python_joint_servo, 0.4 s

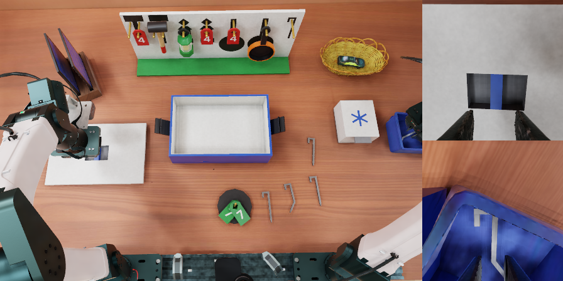R joints -35 118 82 -48 3 30, 324 -487 36, 5 -9 -99, -91 -42 0, 20. L joints 15 92 55 -45 0 15, 286 332 69, 14 4 -99, 2 -100 -4, 33. Camera 56 26 795, 32 1 -95, -1 -100 -1
right.servo_j([-0.607, 2.066, 1.434, -0.842, 0.054, 0.519])
right.gripper.move(0.020)
left.servo_j([0.266, 1.611, 0.964, -0.778, -0.006, 0.269])
left.gripper.move(0.033)

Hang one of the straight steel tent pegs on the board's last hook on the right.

right.servo_j([-0.602, 1.948, 1.393, -0.842, 0.052, 0.517])
left.gripper.move(0.032)
